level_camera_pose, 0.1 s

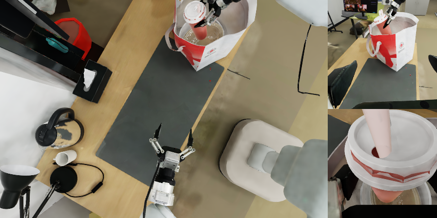R 129 765 423, -63 77 -8, -1 9 100, 75. L 39 635 -22, 23 31 92, 97 -2 -24, 97. Camera 1063, 0 100 5, 100 0 0
R532691356437577492499509600075 L510659245523531592597498476097

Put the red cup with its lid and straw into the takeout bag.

R533699358438578493503512599034 L510659244523531592597498477098
